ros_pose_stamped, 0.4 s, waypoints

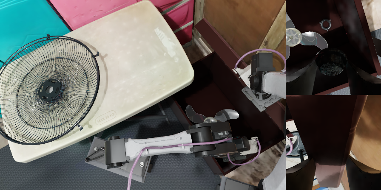R 346 -241 659, 26 -31 -92, 66 -63 40, 48. L 189 -183 340, 21 -47 -86, -91 -41 0, 51. Camera -1 2 1473, 30 26 -92, 30 -94 -17
right_pose: {position: {x: 0.3461, y: -0.2405, z: 0.6593}, orientation: {x: 0.901, y: 0.382, z: 0.059, w: 0.195}}
right_gripper: {position: 0.0484}
left_pose: {position: {x: 0.1888, y: -0.1827, z: 0.3400}, orientation: {x: 0.808, y: -0.526, z: 0.223, w: 0.144}}
left_gripper: {position: 0.0507}

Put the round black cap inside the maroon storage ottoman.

right_pose: {position: {x: 0.3454, y: -0.2409, z: 0.6590}, orientation: {x: 0.902, y: 0.381, z: 0.058, w: 0.196}}
right_gripper: {position: 0.0425}
left_pose: {position: {x: 0.1827, y: -0.1699, z: 0.3100}, orientation: {x: 0.811, y: -0.526, z: 0.215, w: 0.139}}
left_gripper: {position: 0.0764}
